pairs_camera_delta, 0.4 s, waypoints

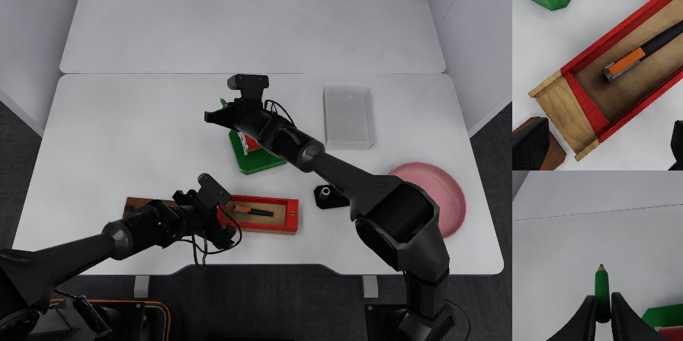R -63 -144 827, -45 -36 82, 89 -8 46, 11. L -88 106 803, 31 8 95, 72 63 -29, 86. Camera 876, 0 -41 -91

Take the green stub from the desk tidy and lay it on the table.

R: position x=-92 y=+34 z=+38 rotation rx=+18.8 ry=-3.2 rz=-25.8 grip=-7 | L: position x=+0 y=+0 z=+0 grip=+1
